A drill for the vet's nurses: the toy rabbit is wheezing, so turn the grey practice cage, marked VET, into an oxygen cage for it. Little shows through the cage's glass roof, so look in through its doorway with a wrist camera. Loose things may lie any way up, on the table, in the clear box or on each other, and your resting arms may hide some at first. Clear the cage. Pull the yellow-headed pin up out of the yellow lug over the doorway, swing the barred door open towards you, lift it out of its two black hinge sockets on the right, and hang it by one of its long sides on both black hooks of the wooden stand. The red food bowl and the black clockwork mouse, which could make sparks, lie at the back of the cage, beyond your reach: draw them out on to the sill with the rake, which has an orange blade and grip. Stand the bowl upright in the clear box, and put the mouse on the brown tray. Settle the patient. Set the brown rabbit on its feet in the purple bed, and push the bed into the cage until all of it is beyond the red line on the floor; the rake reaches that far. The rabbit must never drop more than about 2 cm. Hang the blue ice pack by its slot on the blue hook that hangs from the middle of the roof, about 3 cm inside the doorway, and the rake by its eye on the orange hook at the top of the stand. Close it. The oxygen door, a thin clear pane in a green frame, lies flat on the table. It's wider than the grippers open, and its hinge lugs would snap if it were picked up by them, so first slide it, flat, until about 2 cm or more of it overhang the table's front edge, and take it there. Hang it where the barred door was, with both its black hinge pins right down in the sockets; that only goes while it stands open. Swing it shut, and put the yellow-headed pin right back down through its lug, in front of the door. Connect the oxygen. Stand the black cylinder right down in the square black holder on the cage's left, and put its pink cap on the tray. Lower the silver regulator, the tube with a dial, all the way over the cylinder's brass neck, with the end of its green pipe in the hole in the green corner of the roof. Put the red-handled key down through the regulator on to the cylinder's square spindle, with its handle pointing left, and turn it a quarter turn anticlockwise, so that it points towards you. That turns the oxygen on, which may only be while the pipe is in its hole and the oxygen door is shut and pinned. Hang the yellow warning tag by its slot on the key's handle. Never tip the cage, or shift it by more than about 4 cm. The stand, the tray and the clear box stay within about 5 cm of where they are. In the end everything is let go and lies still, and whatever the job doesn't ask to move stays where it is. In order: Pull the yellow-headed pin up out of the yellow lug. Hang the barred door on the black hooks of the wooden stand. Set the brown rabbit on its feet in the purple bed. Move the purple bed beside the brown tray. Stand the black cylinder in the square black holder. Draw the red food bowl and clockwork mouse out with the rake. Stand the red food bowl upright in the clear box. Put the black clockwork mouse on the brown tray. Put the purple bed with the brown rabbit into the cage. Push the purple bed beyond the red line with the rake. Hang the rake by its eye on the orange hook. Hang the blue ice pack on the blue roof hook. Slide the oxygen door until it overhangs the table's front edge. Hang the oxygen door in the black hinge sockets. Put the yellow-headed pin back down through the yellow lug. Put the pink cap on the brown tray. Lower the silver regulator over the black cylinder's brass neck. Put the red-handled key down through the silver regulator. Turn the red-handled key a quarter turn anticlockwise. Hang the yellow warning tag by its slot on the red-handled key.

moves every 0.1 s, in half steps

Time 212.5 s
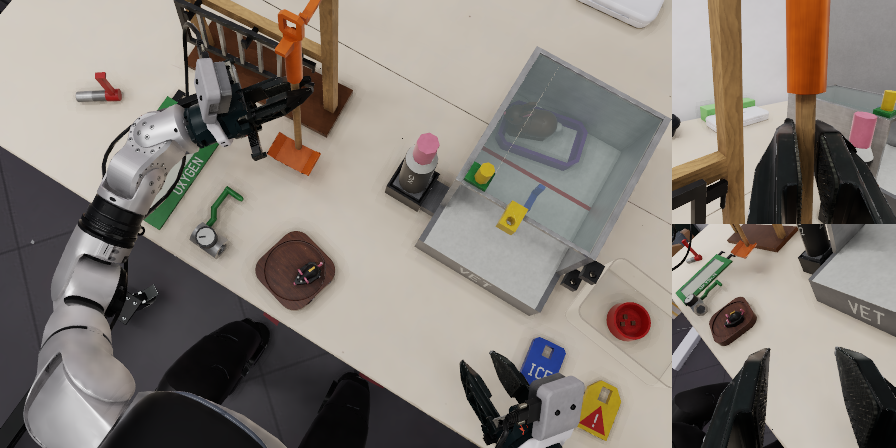C576 R541680255462540583590538523039e542657176 L495661329594480528527493404009e430676275

L511508510
L509508511
L510506508
L509506511
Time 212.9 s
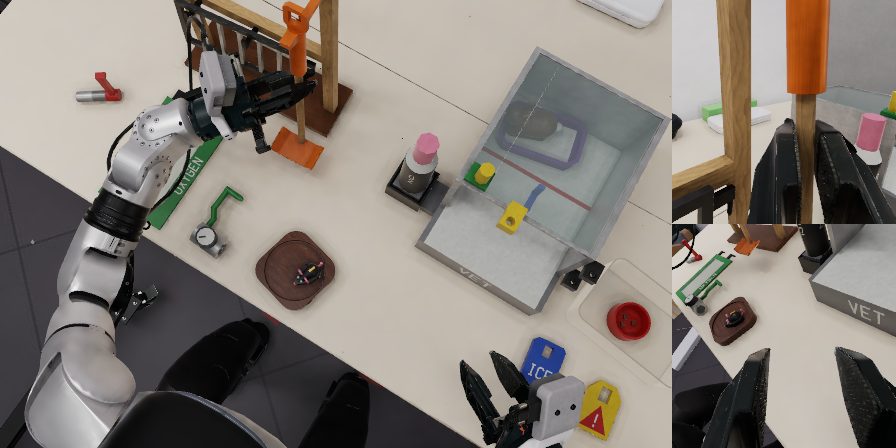C576 R541680255462540583590538523039e542657176 L496661331594480528527493404009e432676277

L511506510
L512508511
L510512512
L510514512
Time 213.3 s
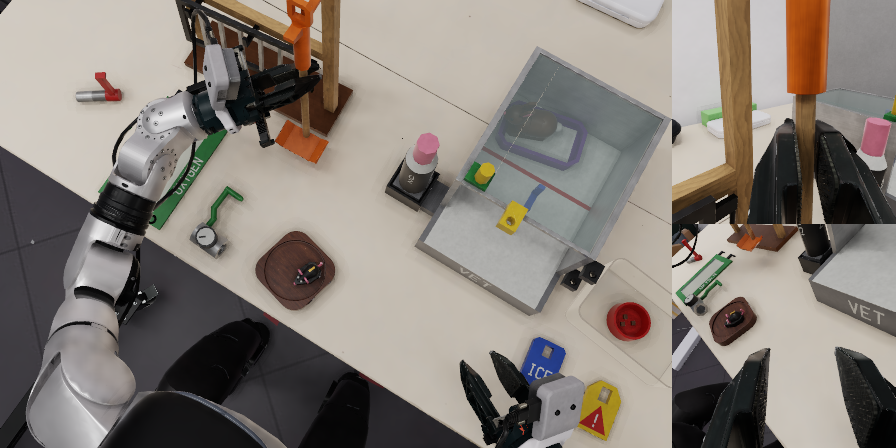C576 R541680255462540583590538523039e542657176 L497660333594479527526494404009e434675278

L509516511
L506522506
L506528501
L506526501
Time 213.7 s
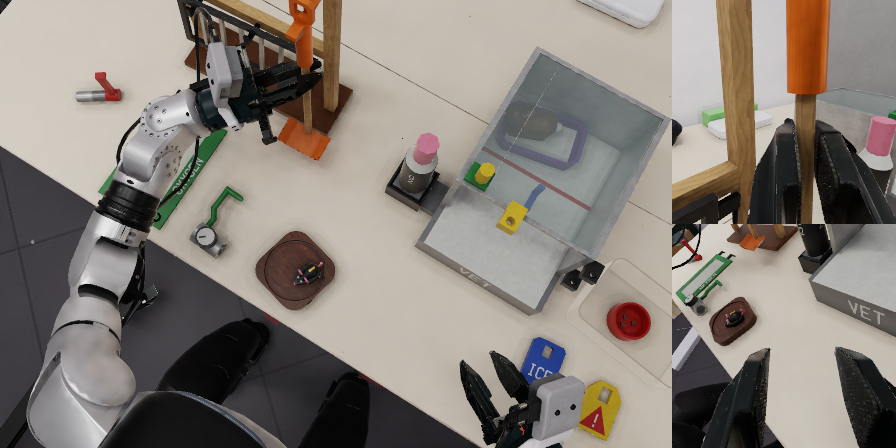C576 R541680255462540583590538523039e542657176 L498661334594478527527494404009e435675279

L504522499
L503518501
L504514499498500504524
L504514499498500504524
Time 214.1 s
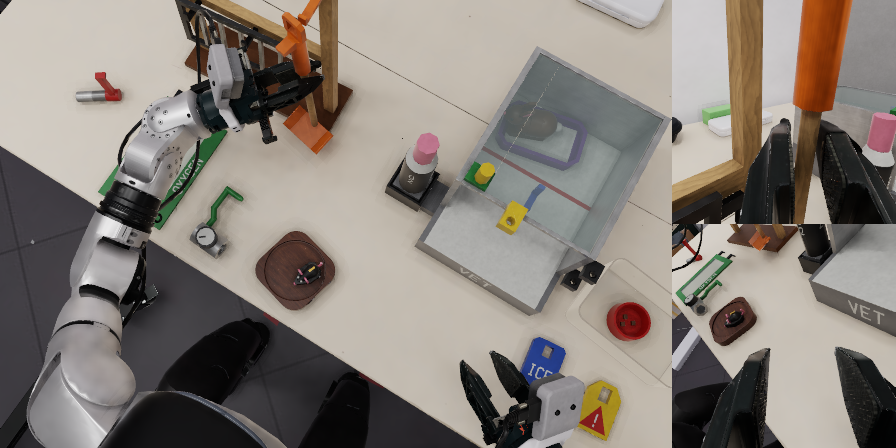C576 R541680255462540583590538523039e542657176 L498662334594479527527494404021e435675278

L504514499498500504518
L503510498
L503510498
L505510497
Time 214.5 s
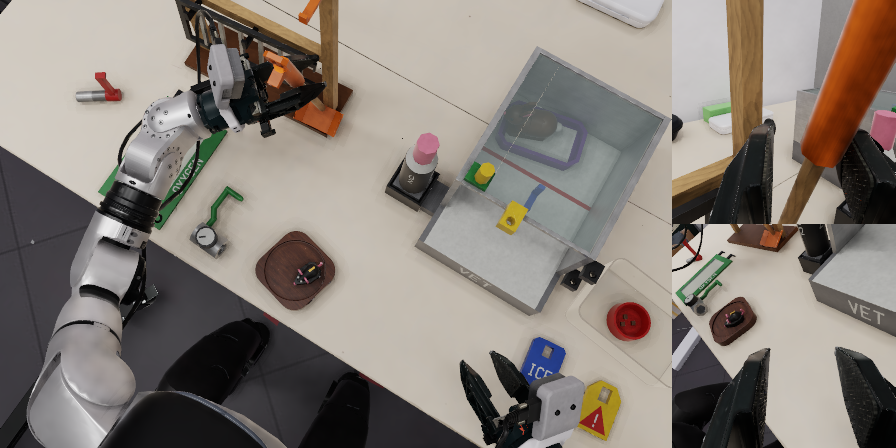C576 R541680255462540583590538523039e542657176 L498663334594480528527494404031e435675278

L505510497
L503510498
L505510497
L505510497
L505510497
L505510497
L505510497
L503508498
L502506499
hold
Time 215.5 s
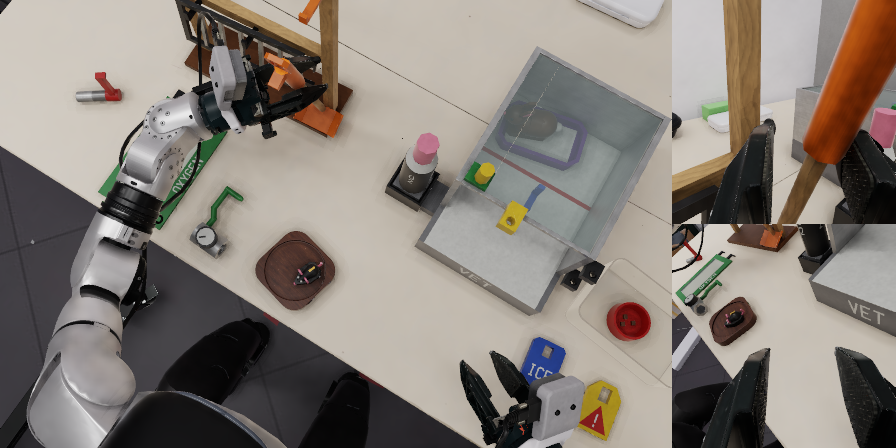C576 R541680255462540583590538523039e542657176 L498663334594480528527494404031e435675278

hold
L493494497509498503500
L487486494519496507500
L481476493527496509500
L480468494530496506500
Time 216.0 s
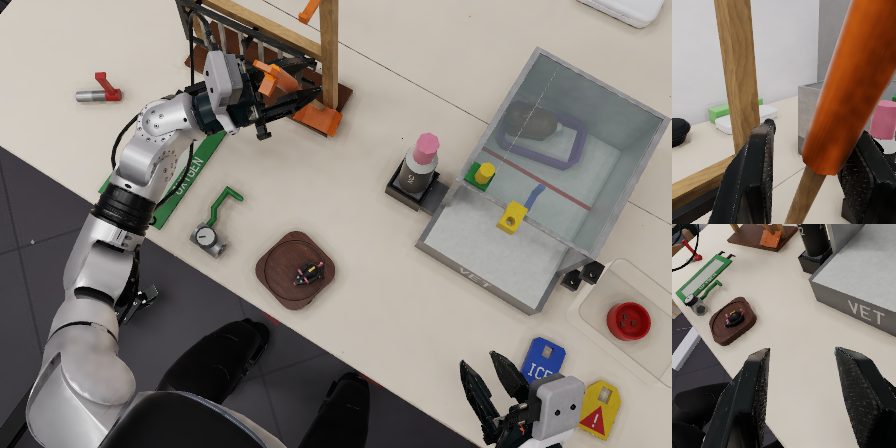C576 R541680255462540583590538523039e542657176 L496662333594482527528504404031e433675278

L478468495530494506500
L477468494530494506500
L483476497521496503500
L490482499512498500500
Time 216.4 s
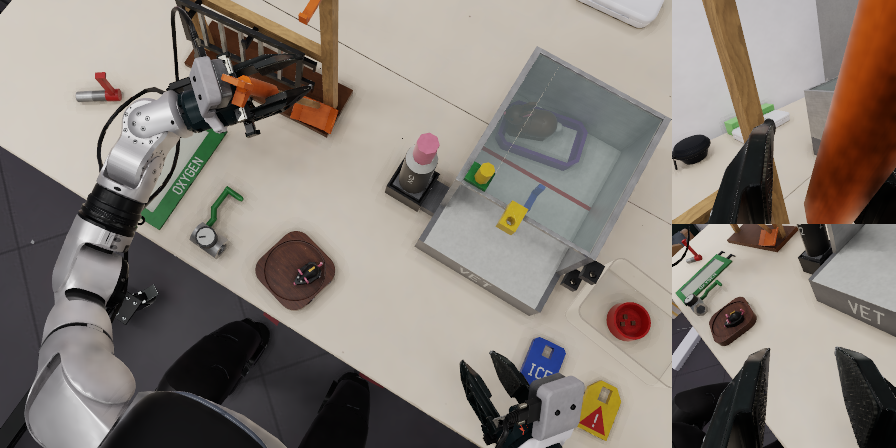C576 R541680255462540583590538523039e542657176 L494659332595481527530518406031e431674277

L494490502504498499468
L496494501503498501468
L495494503502498499482
L495494503502498499483
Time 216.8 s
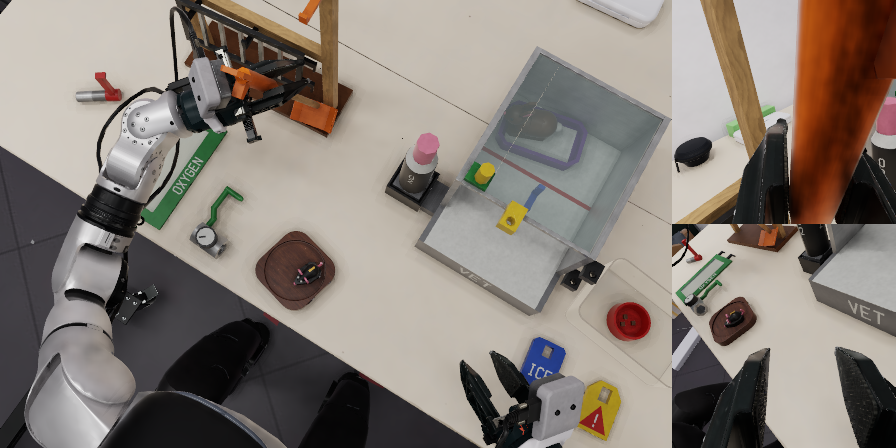C576 R541680255462540583590538523039e542657176 L494658331595481526530519406018e430674277

L495496503502500499483
L495494503502500499483
L493486500
L492480495
L491472494
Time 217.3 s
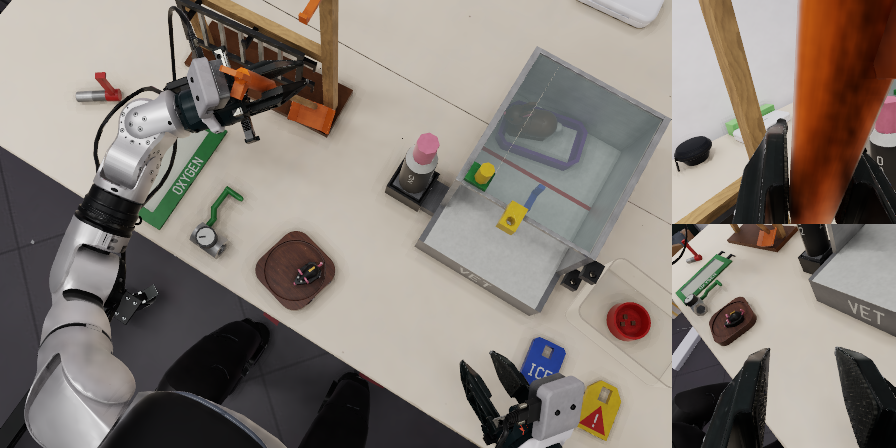C576 R541680255462540583590538523039e542657176 L493658331595482526529519406018e430674277

L490466492
L491472497
L492482498
L494488502
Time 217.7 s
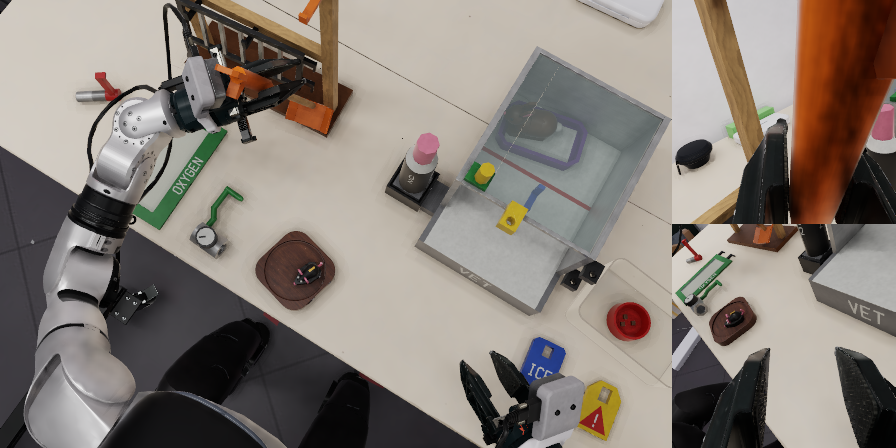C576 R541680255462540583590538523039e542657176 L493655330595482526529520406018e428674277

L494488502
L494488502
L494488502
L494490502
L495490503
L495490503
L495490503
L494490502
L494490502
L495488503
L495488503
L495488503
L495488503
L495488503
L495488503
L494488502
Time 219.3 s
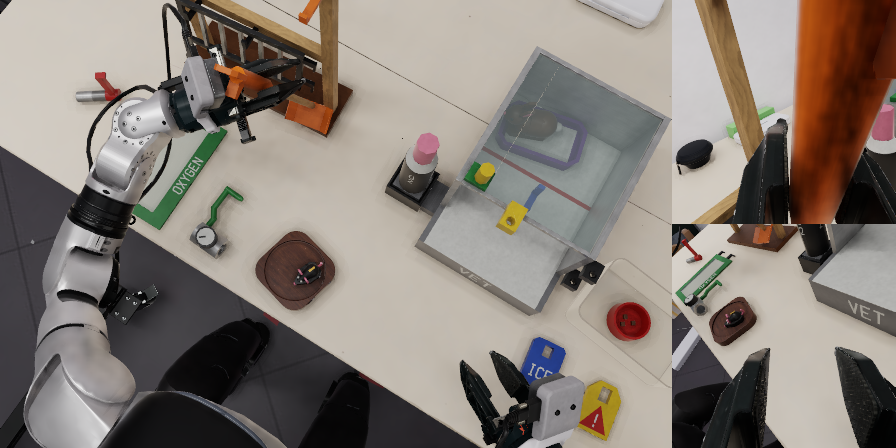C576 R541680255462540583590538523039e542657176 L492655330595482526530519406018e428674277

L495490503
L497494502
L498496501
L498496501
L498496501
L498496501
R496496512516502499500 L509498499489502509490
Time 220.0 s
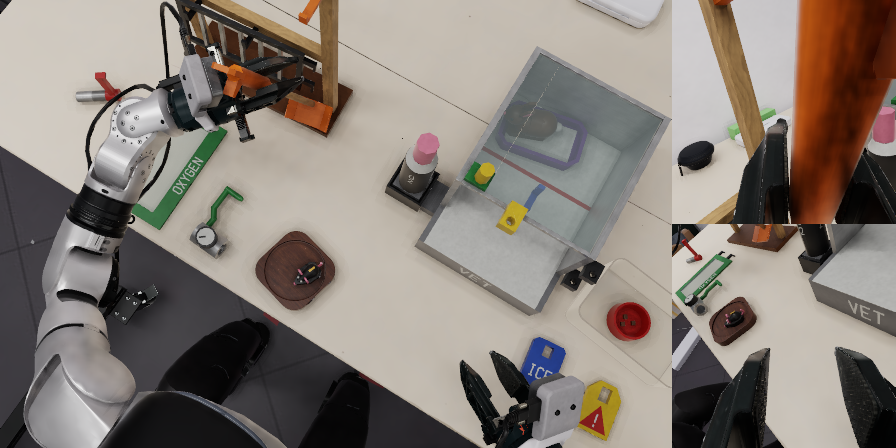C576 R541680255462539584590538523039e542658176 L492654330595482527530519406017e428673277

R492492524532502498500 L519500497477506520490
R487490535543502496500 L529502493470510527490
R486488538543500493500 L531510489466512529490
R485488536543500493500 L529514490465510530490
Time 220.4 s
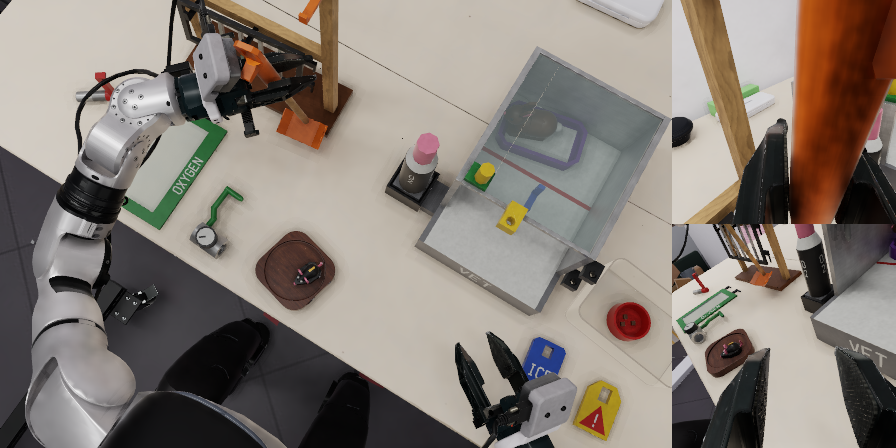C576 R540678261464518592591531529039e538667177 L496654330597500523523509403017e428667281

R484490534543500493500 L529516490463510531490
R487492528536500496500 L524516494467508526490
R488494522528500496500 L515520497473506520490
R489496519521498496500 L511518498478504517490
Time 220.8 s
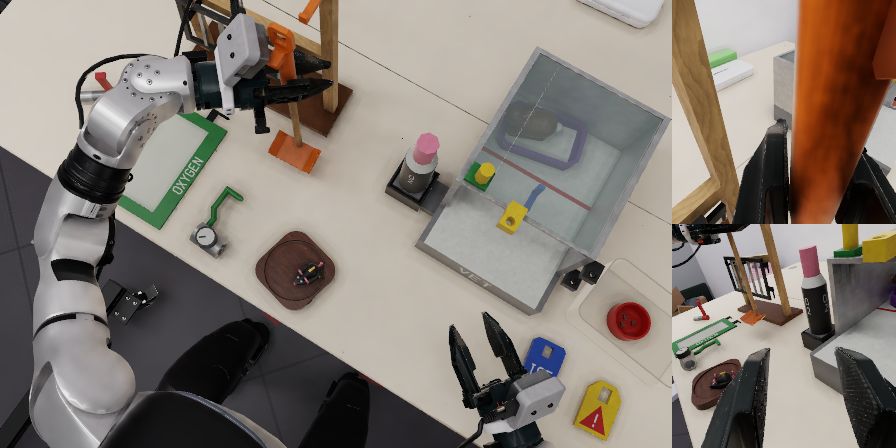C576 R538676266466499594592522533039e534675181 L501655329597517517518496402017e431660286

R489496519521498496500 L511512498479504516490
R485492524528500496500 L506508498486502512490
R484490530538500496500 L501508502492500505490
R485494521528498496500 L498506501
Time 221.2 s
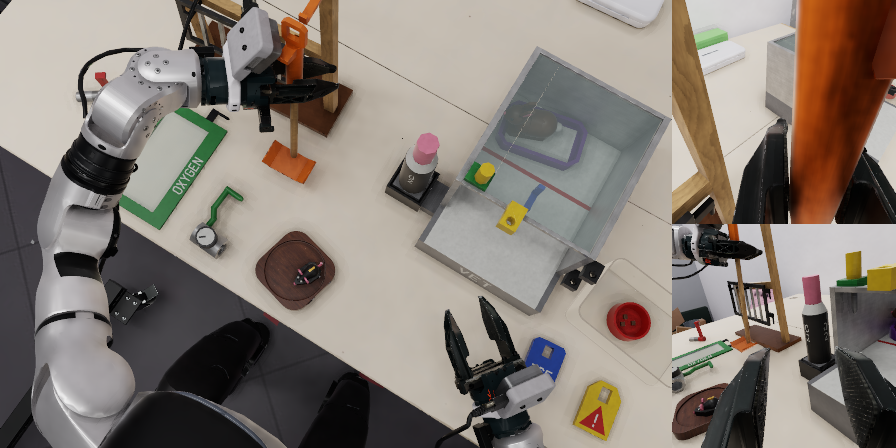C576 R537675270467483593592515535039e531682186 L502656328596524515518490402017e433657287

R486496519526498495500
R483494518524498496500
R484492523527498497500
R485496514517498496500
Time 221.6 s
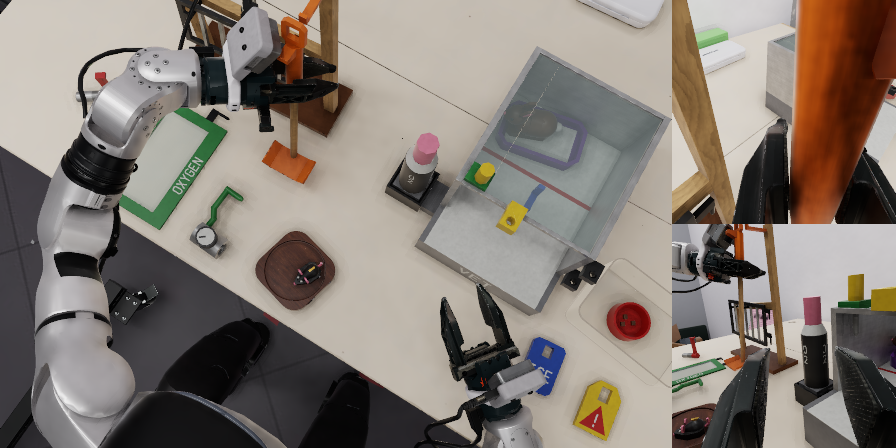C576 R537674273468471590593508536039e528686191 L502656328596524515518490402017e433657287

R486496512515498497500
R484494513518496498500
R483492518522496497500
R483494518521496496500
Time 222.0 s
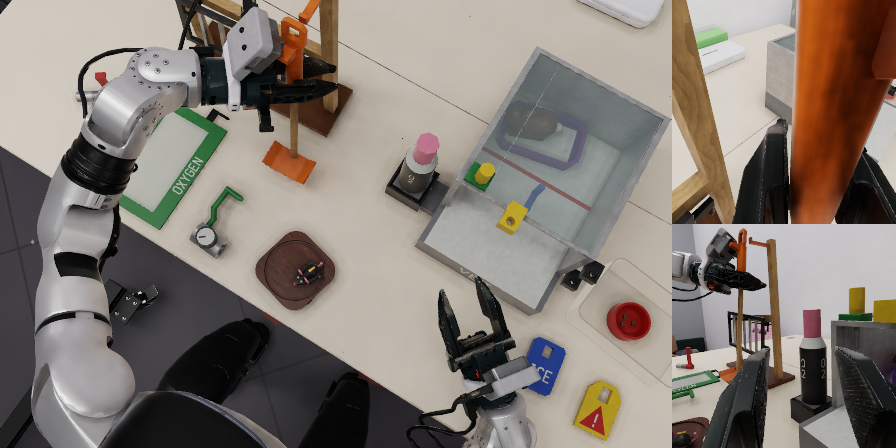C576 R536674275469462587593504536039e526688196 L502656328596524515518490402017e433657287

R484494515517498496500
R487496509509496496500
R486496504503496498500
R485494503
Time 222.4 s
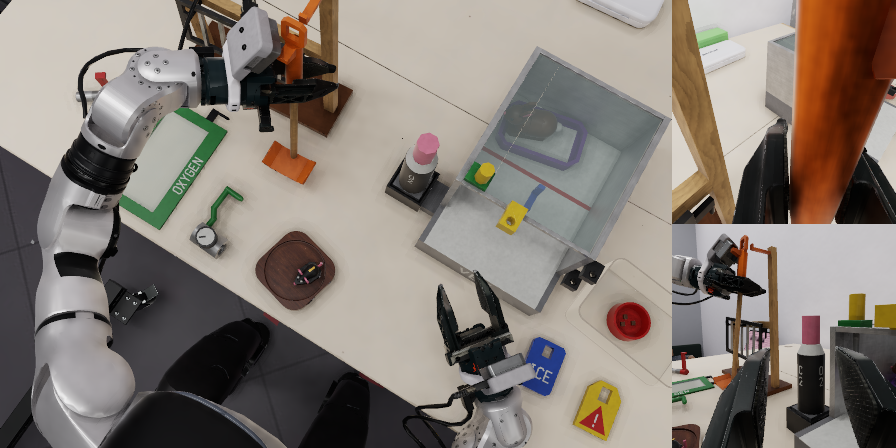C576 R536674276469458585594501535039e525689199 L502656328596524515518489402017e433657287

R485494503
R485494503502494499500
R488496503502494499500
R488496503
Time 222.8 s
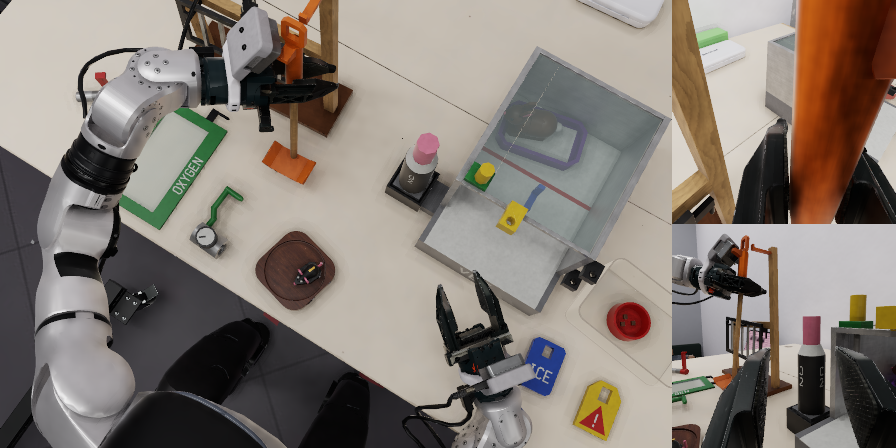C576 R536674276469458585594501535039e525689199 L502656328596524515518489402017e433657287

R488496503
R488494503
R486494504
R486494504
R488494503
R488494503
R488492503
R486492504
R486492504
R486492504
R485492503504494499500
R485492503503494501500
R486492504
R488492503
R488492503
R488492503
R488492503
R488492503
R488492503 L503500505
R488492503 L507500510
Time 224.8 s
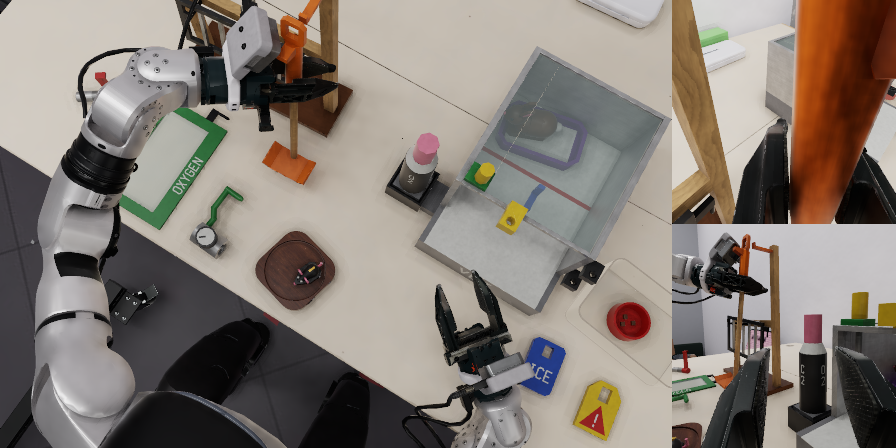C576 R535674276468458585593501536039e525689199 L502656329596523515518488402017e434657287

R489492502 L508500512
R494494502 L508502512
R496498501 L509504513
L509502511
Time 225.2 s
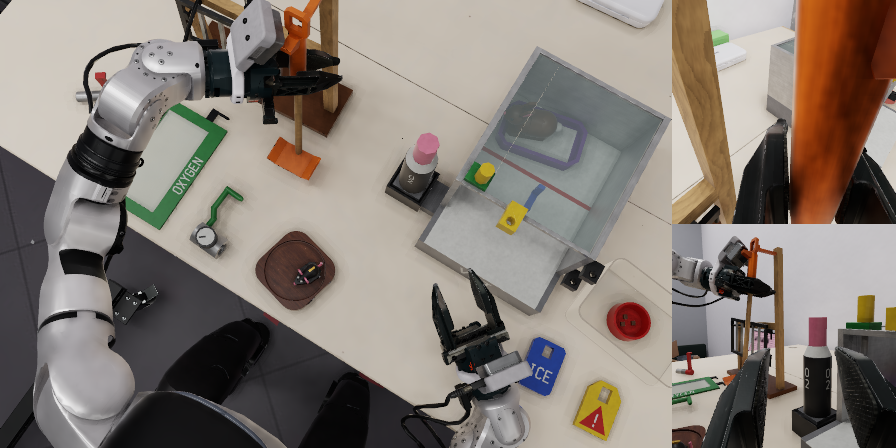C576 R534673277467458584593501537039e525689199 L503656331596523515518488402017e436656288

L509504513
L509502513
L509502513
L508504512
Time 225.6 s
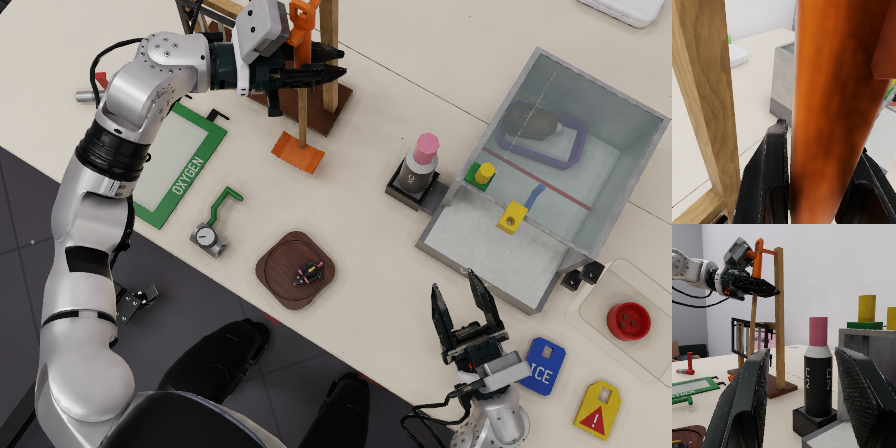C576 R534673277467458584593501537039e525689199 L504656333596522514518488402017e438655289

L508508512
L505512508
L503516505
L504510502
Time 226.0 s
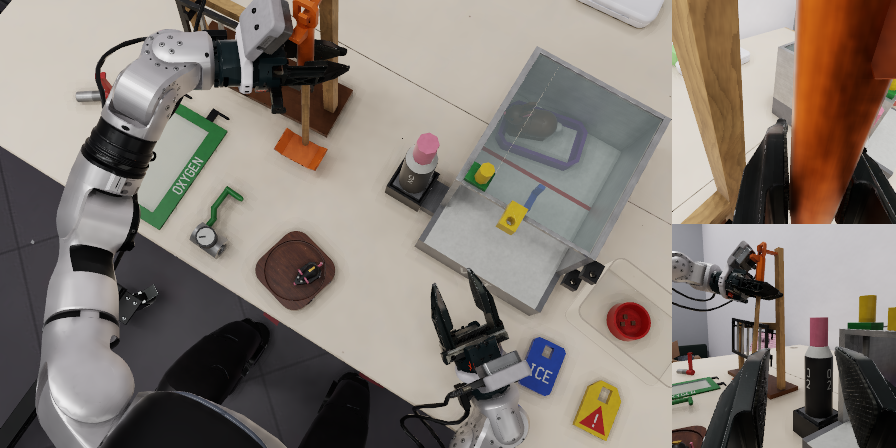C576 R534673277467458584593501537039e525689199 L505657334596522515517488402017e439655289

L503508501
L502506499
L502504499
L502504499
L502504499
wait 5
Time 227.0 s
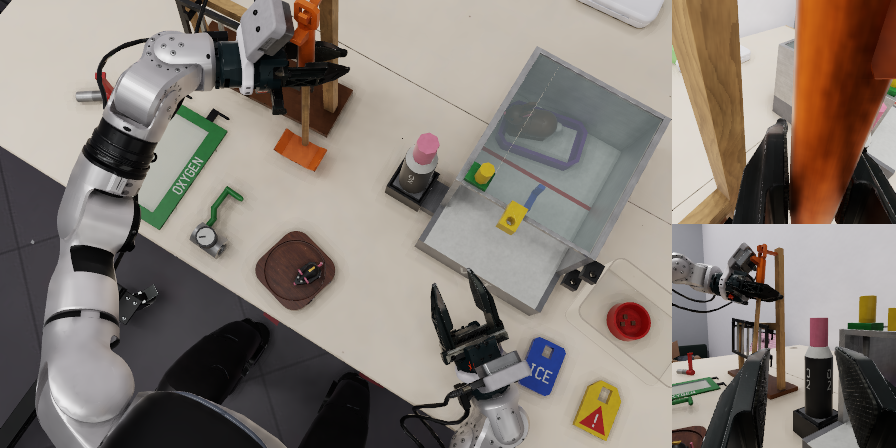C576 R534673277467458584593501537039e525689199 L505658334596523515518488402017e439655289

hold
hold
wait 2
L501498502500502500516
L501500502500500500516
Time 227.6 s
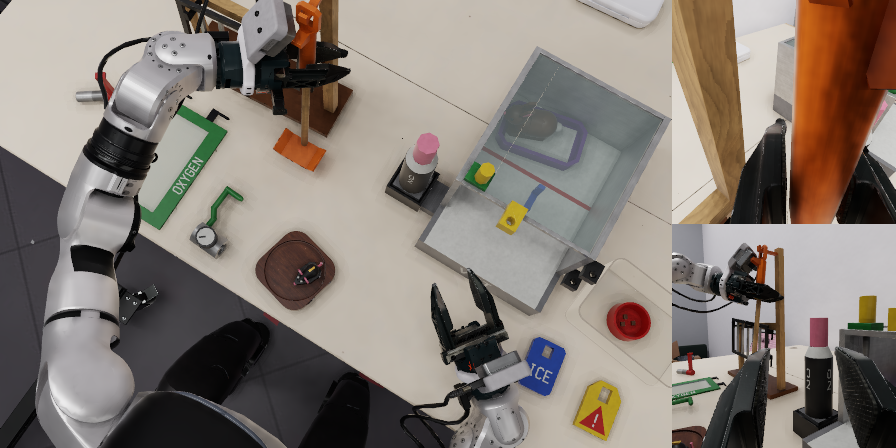C576 R534673277467457584593501537039e525689199 L505658334596523514517489402025e439655289

L499500503500500500514
hold
hold
hold
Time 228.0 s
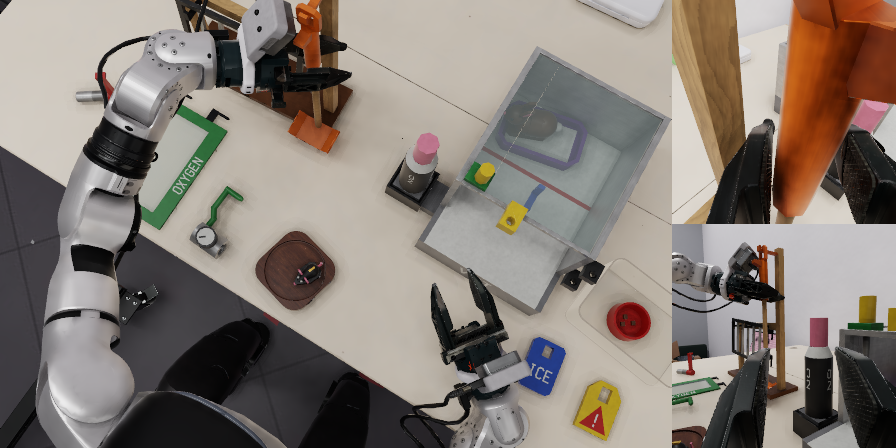C576 R534673277467457584593501537039e525689199 L505658334596523515517490402032e439655289

hold
hold
hold
hold
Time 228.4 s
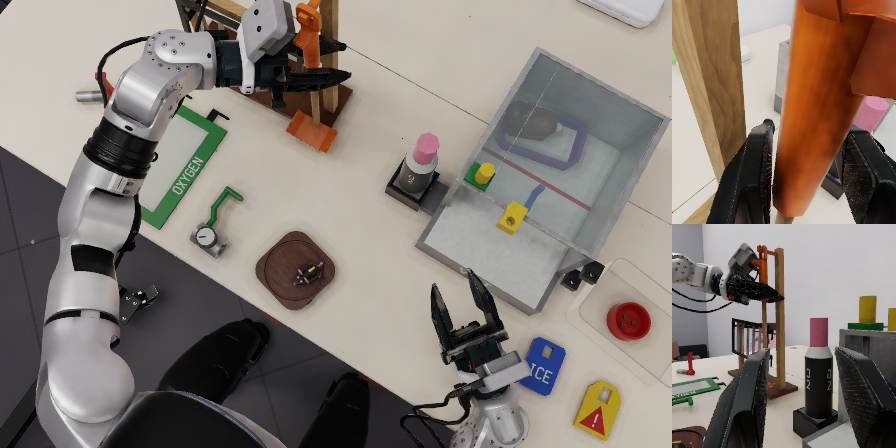C576 R534673277467457584593501537039e526689198 L505658334596523515517490402032e439655289

hold
R511498495486506500521 L482500495
R522496490471512500521 L462500494
R529494486460514500512 L446496490
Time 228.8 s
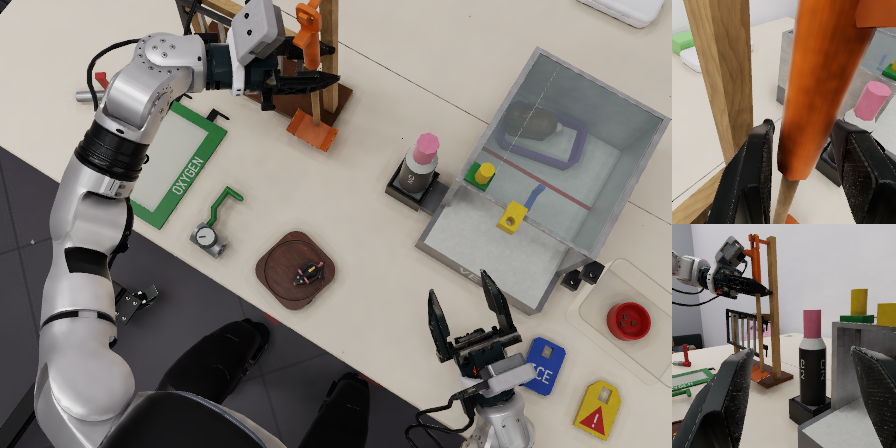C576 R536673275470467589594504534059e528687194 L501660334595526515518490402032e436656288

R532492486459516503500 L444486487
R535492487457516504500 L437486484
R536494486457518504500 L432486484
R536494486456518502500 L455484489
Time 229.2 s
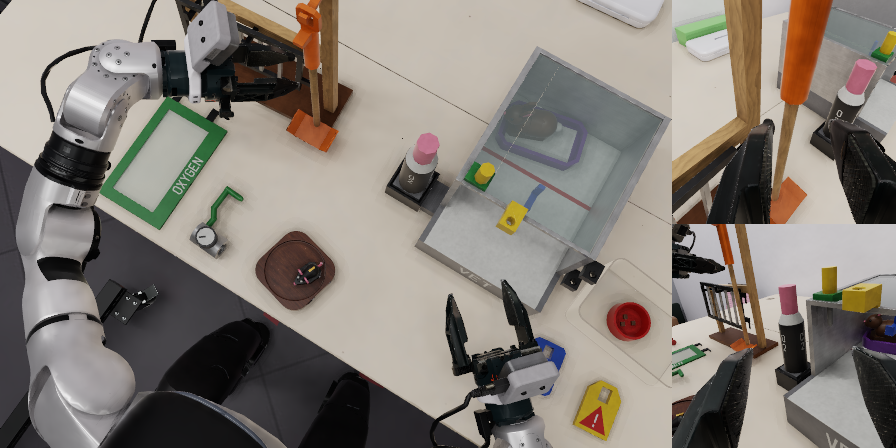C576 R541672273478491597597512523060e534679186 L490660332595526515518489402032e428657286

R537494483456518502500 L481482493
R538494482456518502500 L498486497
R540496481456520502500 L497490499
R542500480456520502500 L497492499
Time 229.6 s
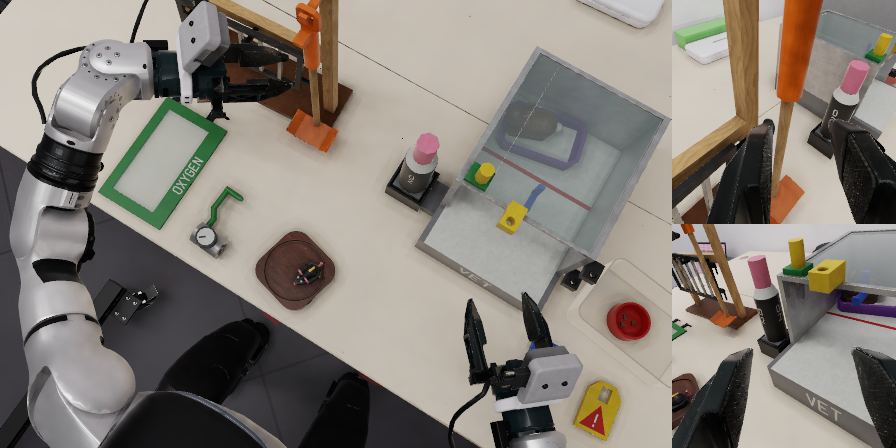C576 R547671271488517598598517510060e541670183 L489659332596525514517489402032e427657285

R542500480458520501500 L496492501
R543508479459520503500 L496492501
R543516479459520503500 L496492501
R548528478456522502500 L496492501
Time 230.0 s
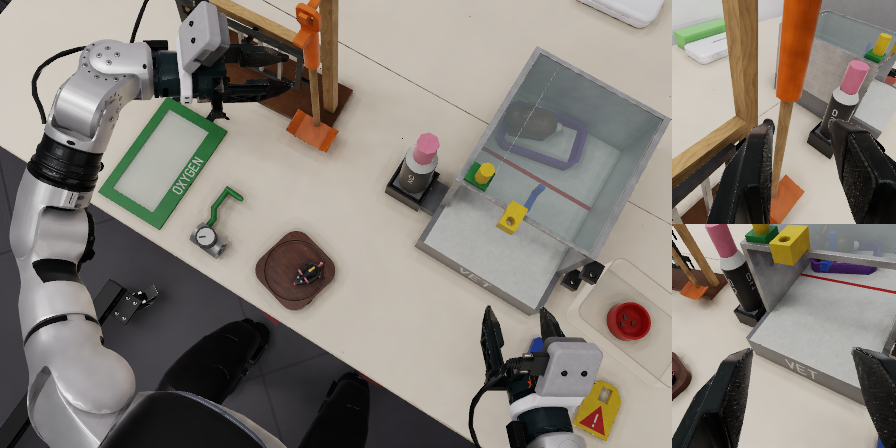C576 R551673268495538592598518498060e545661183 L489659332596525514517489402032e427657285

R548536478456522502500 L496492501
R547548477454522503500 L497494499
R546554475454522503500 L497496499
R545556473454522503500e516488535 L497496499
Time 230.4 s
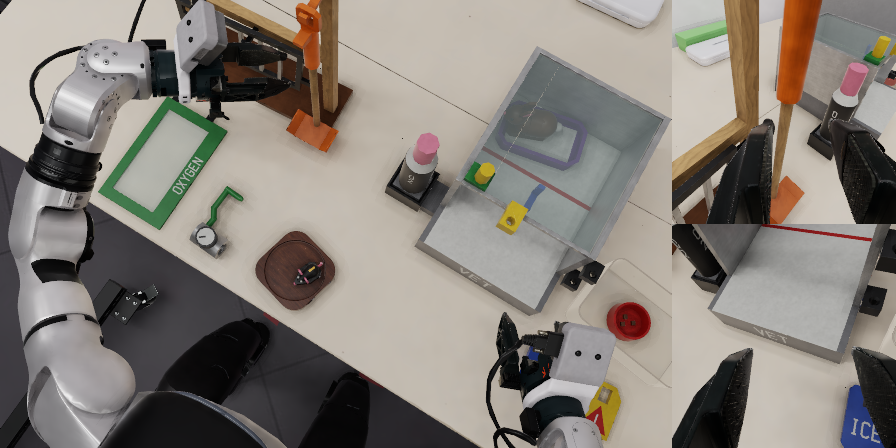C576 R558680265504562578597516482060e550654189 L489658332596524514517489402032e427656285

R546558472454522503500e515496541
R545560470453522502500
R547560467452522500500
R541556468456520502500
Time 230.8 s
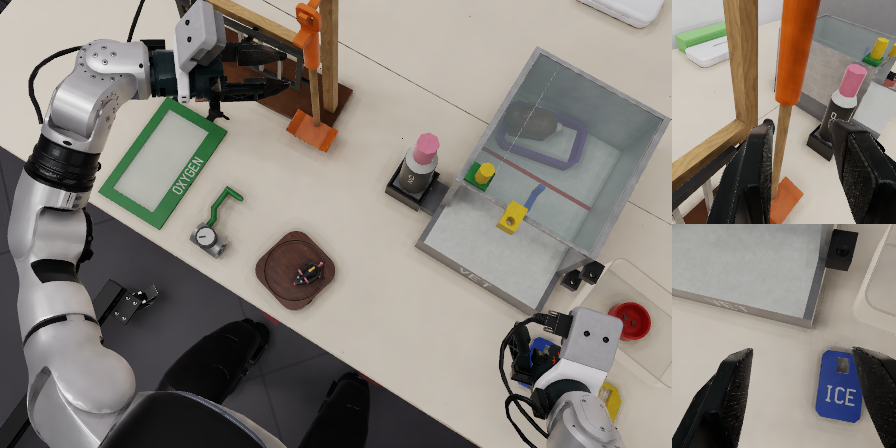C576 R563689262511580559595510470060e552653196 L488658331596523514517489402032e427656285

R536548471462518504500
R533540474468516502500
R525524479479512501500
R522518483484512501500
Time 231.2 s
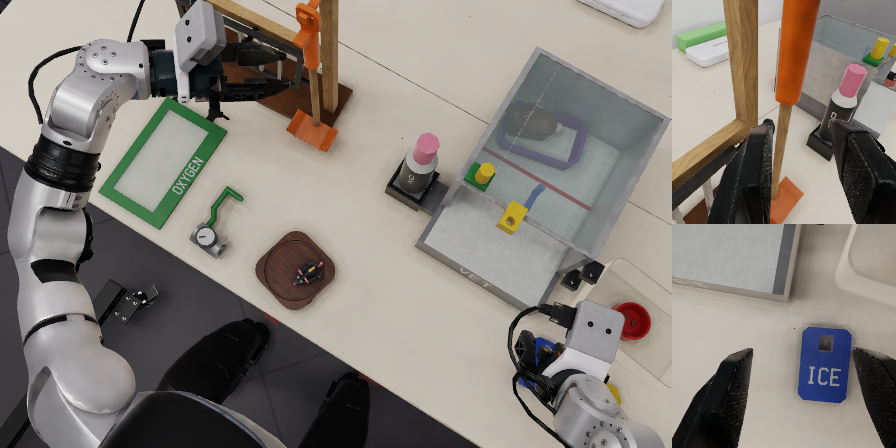C576 R567696259512589544593506463060e553654202 L488658331596523514517489402032e427656285

R523512487487510499500
R521510491487510499500
R519504492492508498500
R519504492492508498500
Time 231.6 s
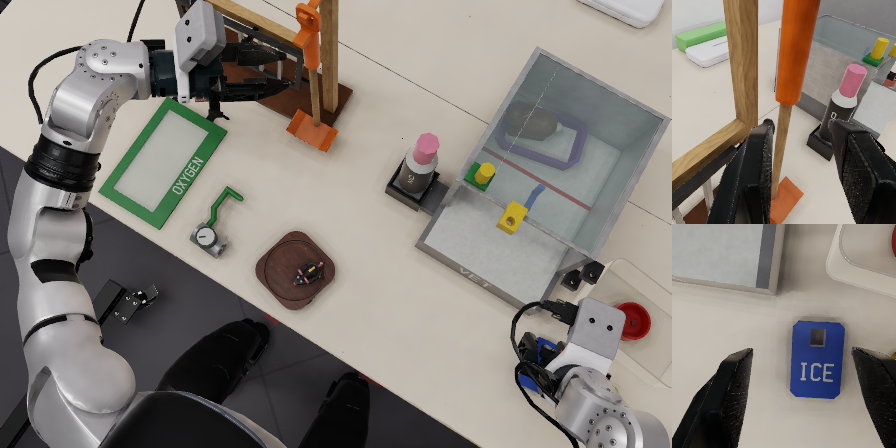C576 R568698258513592537592503460060e553654205 L488658331596523514517489402032e427656285

R521506491490508499500e502486511
R522508490489510498500e502486513
R521508489489510498500
R517504494494508499500
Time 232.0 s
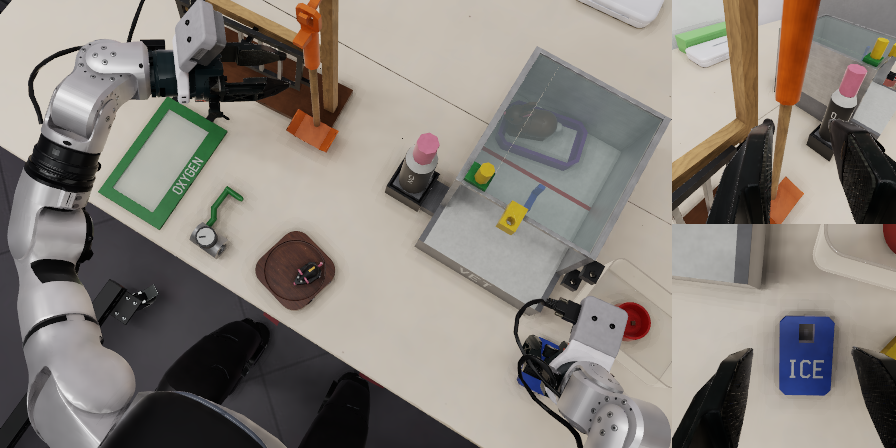C576 R570700257514594531591500458060e553652207 L488658331596523514517489402032e427656285

R511498498
R512494497
R512492500
R512494500
R512494500
R512492500
R512492500
R512492500
R512492500
R512492500
R512492500
R512492500
R512492500
R512492500
R512492500
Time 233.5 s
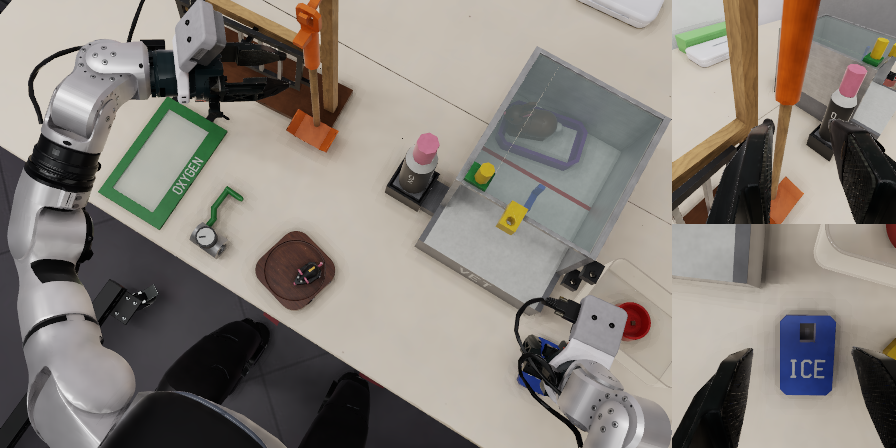C576 R570701257514594530590500457060e553652208 L488658331596523514517489402032e427656285

R512492500
R507494500
R504496499
R503496501
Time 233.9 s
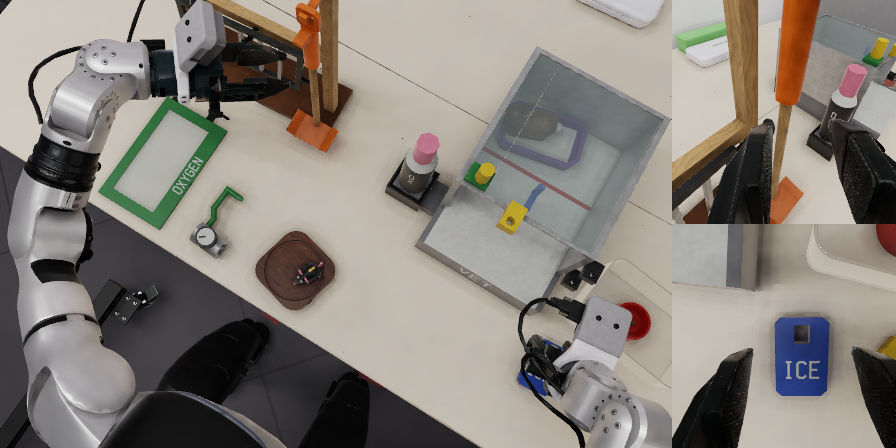C576 R571700256515594530590500456060e553652208 L488658331596523514517489402032e427656285

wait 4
R503518501
R503538501
R504550499
R504550502503498498500
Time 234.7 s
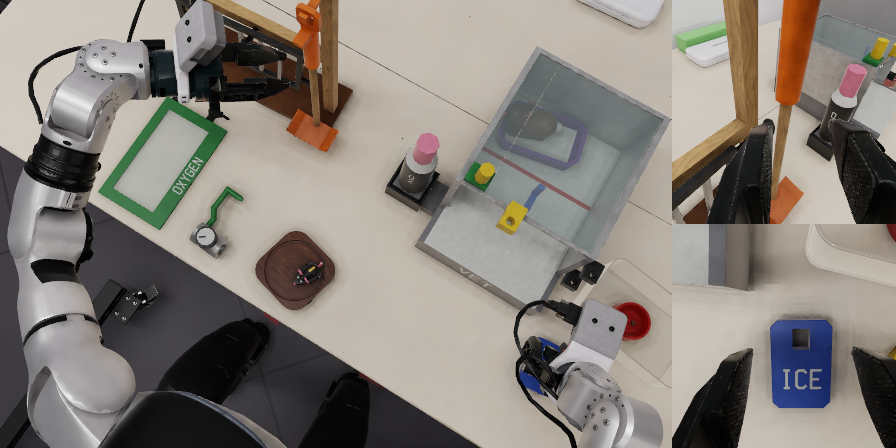C576 R571706256515594531589500455060e553655207 L488658331596523514517489402032e427656285

R503544501
R499538503
R498522504
R498512501
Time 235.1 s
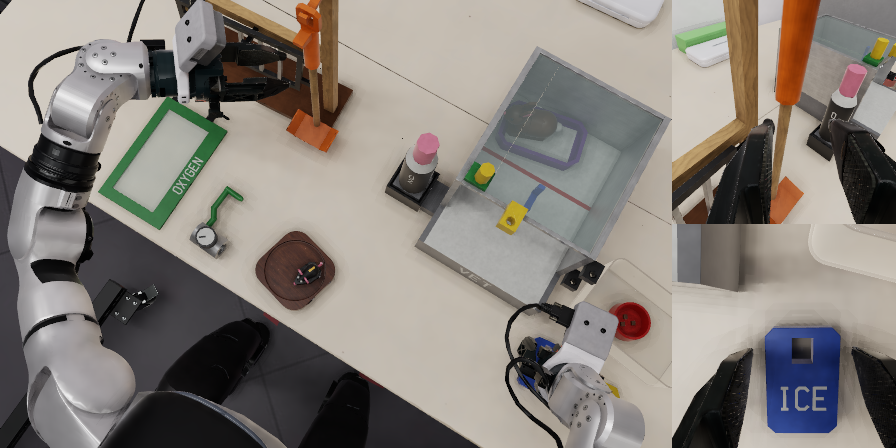C576 R572711257516594532590500456060e552657207 L488658331596523514517489402032e427656285

R499506498497500499460
R499506498498500501460
R499506498498500501460
R498506497498500501460
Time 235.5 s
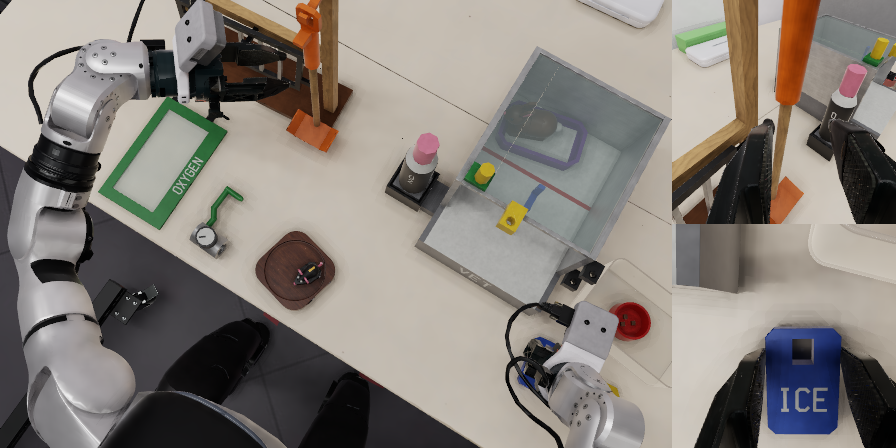C576 R572711257516594532590500456044e552657207 L488658331596523514517489402032e427656285

R498506497499500498460
R498506497499500498460
R496488498
R498470497
